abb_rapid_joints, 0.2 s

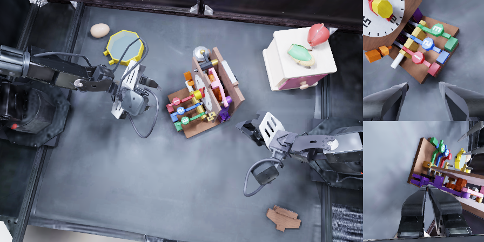R joints 13 -22 59 -65 26 5, 16 -146 117, 26 67 -70, 35 60 71, 0. L joints 13 -7 52 -30 1 70, 81 95 86, 11 -68 -73, -86 31 -42, 43. Camera -128 -18 718, 23 4 -97, 13 -99 -1
T_ROB_R: MoveAbsJ [13.2,-22.4,59.3,-65.3,25.9,4.8], vmax, fine, tool0;
T_ROB_R: g_MoveTo 0.0;
T_ROB_L: MoveAbsJ [12.8,-7.3,52.1,-30.3,1.4,69.9], vmax, fine, tool0;
T_ROB_L: g_MoveTo 43.0;

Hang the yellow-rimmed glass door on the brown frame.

T_ROB_R: MoveAbsJ [13.3,-22.5,59.5,-65.3,26.0,4.8], vmax, fine, tool0;
T_ROB_L: MoveAbsJ [15.3,-4.2,47.0,-7.5,11.4,55.0], vmax, fine, tool0;
T_ROB_L: g_MoveTo 44.3;
